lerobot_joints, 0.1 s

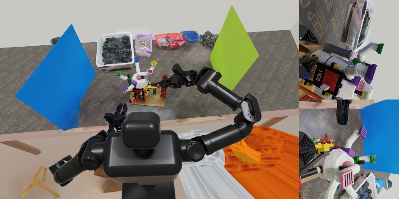R joints 67 -110 -77 -116 -77 30 38, 457 -116 270, 19 80 -57, 97 -24 -1, 0. L joints 23 51 -28 -140 42 -7 41, 390 151 119, 97 -19 -15, -13 -94 32, 23. Camera -167 -34 1178, 49 0 -87, -3 -100 -1
{"right_j1.pos": 67.1, "right_j2.pos": -109.6, "right_j3.pos": -77.2, "right_j4.pos": -115.8, "right_j5.pos": -77.1, "right_j6.pos": 30.3, "right_j7.pos": 38.4, "right_grip.pos": 0, "left_j1.pos": 23.0, "left_j2.pos": 51.3, "left_j3.pos": -28.2, "left_j4.pos": -140.3, "left_j5.pos": 42.3, "left_j6.pos": -7.5, "left_j7.pos": 41.2, "left_grip.pos": 24}

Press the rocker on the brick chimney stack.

{"right_j1.pos": 66.7, "right_j2.pos": -111.1, "right_j3.pos": -77.5, "right_j4.pos": -115.4, "right_j5.pos": -78.0, "right_j6.pos": 31.7, "right_j7.pos": 37.0, "right_grip.pos": 0, "left_j1.pos": 23.0, "left_j2.pos": 51.3, "left_j3.pos": -28.2, "left_j4.pos": -140.3, "left_j5.pos": 42.3, "left_j6.pos": -7.5, "left_j7.pos": 41.2, "left_grip.pos": 25}
